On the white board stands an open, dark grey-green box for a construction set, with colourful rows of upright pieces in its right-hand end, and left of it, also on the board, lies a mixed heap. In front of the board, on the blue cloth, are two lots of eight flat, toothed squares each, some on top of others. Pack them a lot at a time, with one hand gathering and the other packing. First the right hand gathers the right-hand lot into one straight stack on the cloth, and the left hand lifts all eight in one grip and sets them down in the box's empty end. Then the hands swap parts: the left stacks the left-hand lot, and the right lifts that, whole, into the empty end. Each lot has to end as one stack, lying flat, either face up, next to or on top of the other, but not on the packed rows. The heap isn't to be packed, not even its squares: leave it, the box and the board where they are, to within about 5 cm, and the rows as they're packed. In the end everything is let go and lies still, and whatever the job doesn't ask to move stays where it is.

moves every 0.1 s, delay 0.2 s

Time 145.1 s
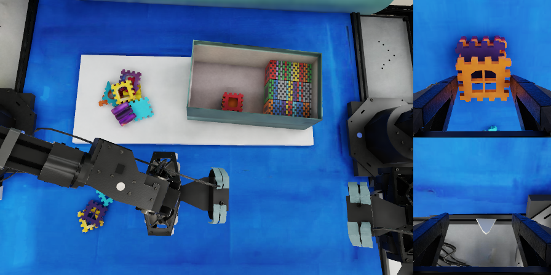C577 R589634240501600501499499600058 L488654246502600500500500400047

L501505502
L501505503
L501505503
L501505503
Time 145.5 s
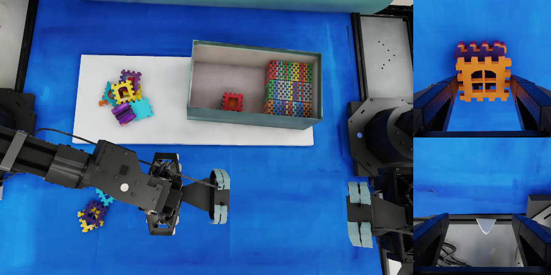C577 R589634240501600501499499600058 L488655245502600500500500400047

L501504503
L501502501
hold
hold
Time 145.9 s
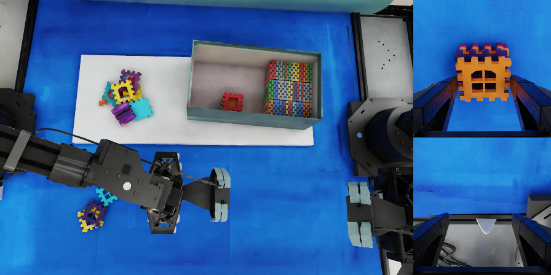C577 R589634240501600501499499600058 L489656246502600500500500400047

hold
L500500501500500500514
L500499500500500499512
L500487500500500499508
L500475501
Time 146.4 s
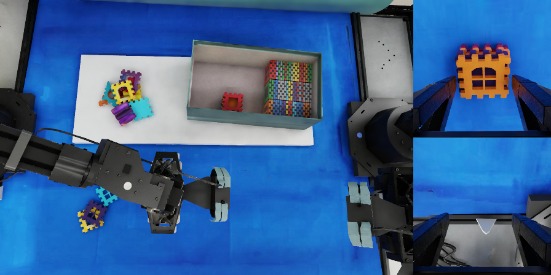C577 R589634240501600501499499600058 L489656246502600500500500400054

L485468496500505500500
L472464491499509498500
L452476484500515499500
L437489478500519500500
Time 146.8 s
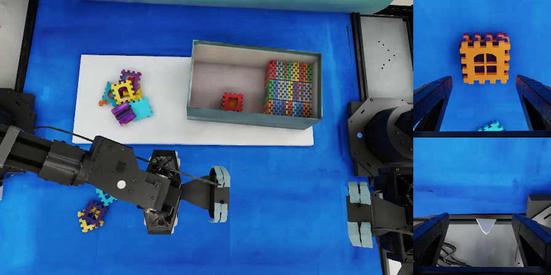C577 R589634240501600501499499600058 L486650246501600500499500400057

L431497477500521500500
L430499479500521500500
L434502482500520500500
L438505483500519500500
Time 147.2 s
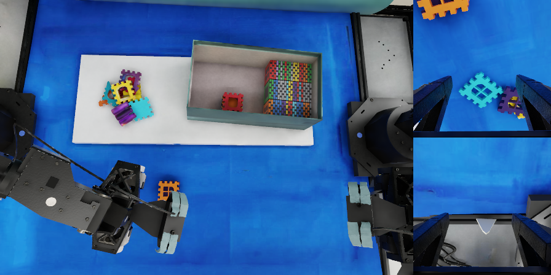C577 R589634240501600501499499600058 L464646238502600499475500403057

L457515490501512501500
L475523496501507501500
L489519501501503501500
L493513503
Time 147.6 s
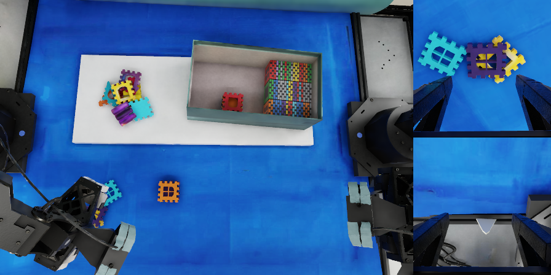C577 R589634240501600501499499600058 L450648232503600499460500408057

L493508503
L493506503
L493506503
L495505502
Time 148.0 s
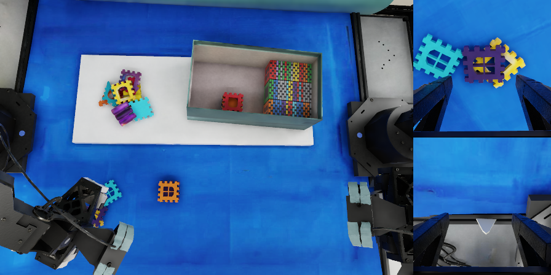C577 R589634240501600501499499600058 L449651232503600498459500409057

L496503501
L498502500
hold
hold
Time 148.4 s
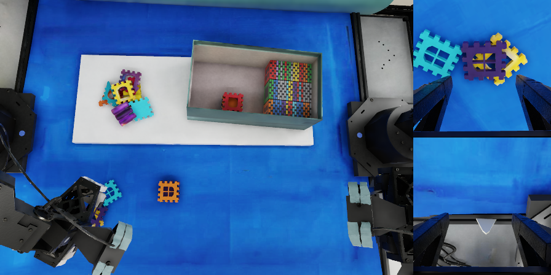C577 R589634240501600501499499600058 L448652232502600500458500409057

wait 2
L499515500
L498530501500499502500
L499527501
L499518501
L501507501
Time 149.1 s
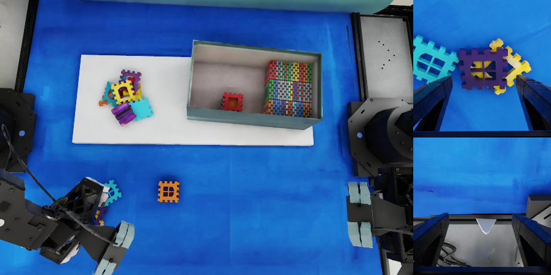C577 R589634240501600501499499600058 L447659232500600500458500409057

L501503501
hold
hold
hold
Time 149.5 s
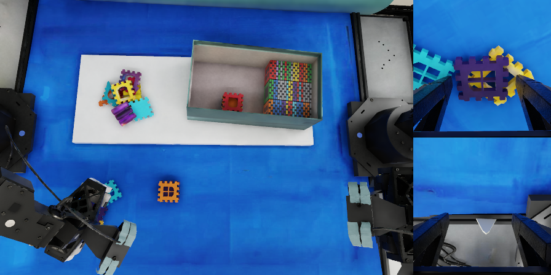C577 R589634240501600501499499600058 L447661232500600500458500409057

hold
L500501501500499500494
L500501501500499500494
L500501501500499500484
L499501502500499500486
L499501501500499500492
L499501501501500500494
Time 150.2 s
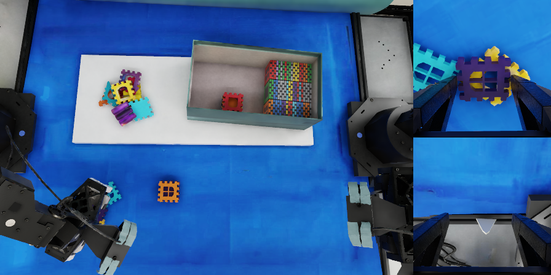C577 R589634240501600501499499600058 L448661232500600499458500409047

L500501501500500500493
L499501501500500500493
L499495501500499500504
L499488501
L499480501501500500490
L502471500
L504476497499500498504
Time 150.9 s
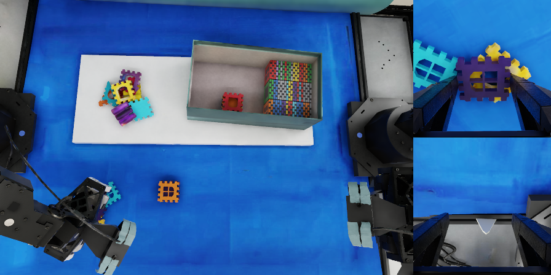C577 R589634240501600501499499600058 L447660233499600500458500409047

L506484495
L506490495498499498500
L506492495
L506491496498499498490
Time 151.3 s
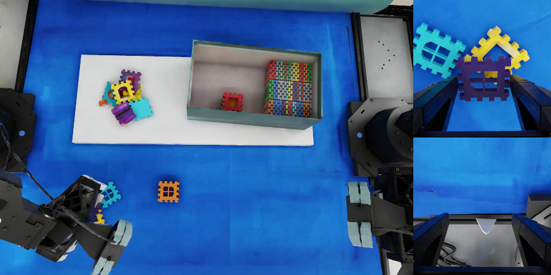C577 R589634240501600501499499600058 L446656234498600501458500409047

L505493497
L503496498499500499504
L502499499
hold
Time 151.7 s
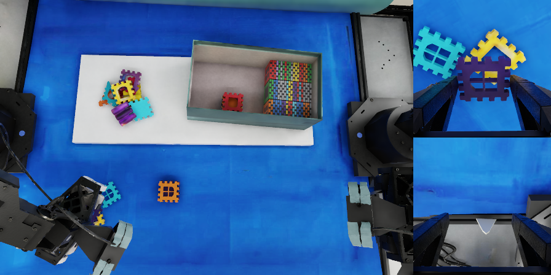C577 R589634240501600501499499600058 L447654233499600500458500409047

L501500500500500499490
hold
L500500500500500500504
hold
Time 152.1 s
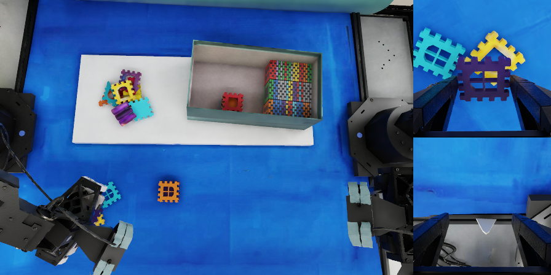C577 R589634240501600501499499600058 L447654233500600500458500409047

L500500500500500500490
hold
L500500500500500500504
hold
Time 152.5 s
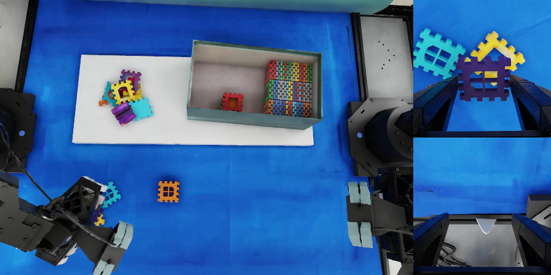C577 R589634240501600501499499600058 L447654233500600500458500409047

L500500500500500500490
L509493502500497500490
L517486505500495500504
L536483511500489499500
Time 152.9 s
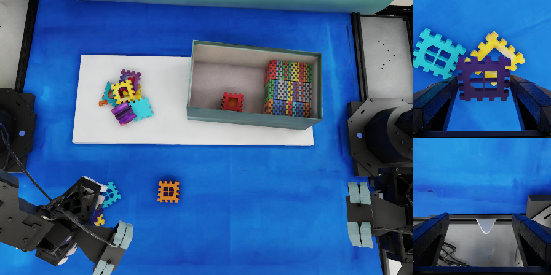C577 R589634240501600501499499600058 L448653233500600500458500409047

L550485515500485499490
L561493519500481499490
L565499521500480500504
L566503520501481500500
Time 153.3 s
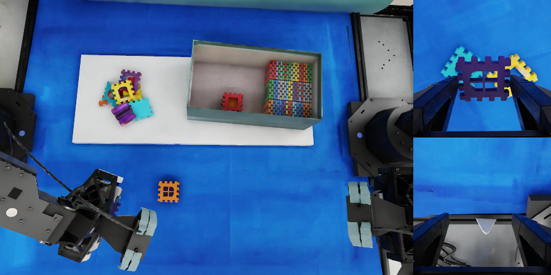C577 R589634240501600501499499600058 L463647237502600499474500403047

L565504520501481500490
L548513514500486500490
L532521509500491500504
L515522504500496501500
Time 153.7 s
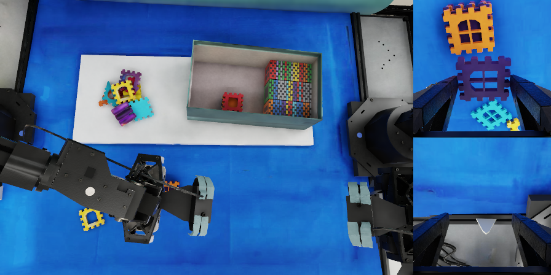C577 R589634240501600501499499600058 L483648244502600500494500400047

L507517501500498500490
L503509500
L501505501500500500504
L500503500
